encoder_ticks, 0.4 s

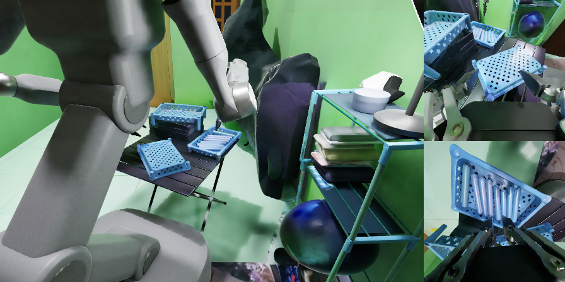R joints -43 70 15 81 130 -10 87, 459 -154 106, 3 32 -95, -92 -35 -15, 21. L joints 88 -54 -26 -100 -1 -6 54, 266 137 124, 27 -78 -57, -94 -33 0, 88. Camera -524 -494 594, 82 31 -48, 35 -94 0
1564,2847,2213,2967,3527,1939,3042,21,3054,1433,1751,909,2031,1983,2668,88

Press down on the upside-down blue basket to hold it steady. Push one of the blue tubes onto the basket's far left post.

1618,2834,2159,2883,3618,2016,3028,21,2996,1422,1806,961,2059,1954,2691,88
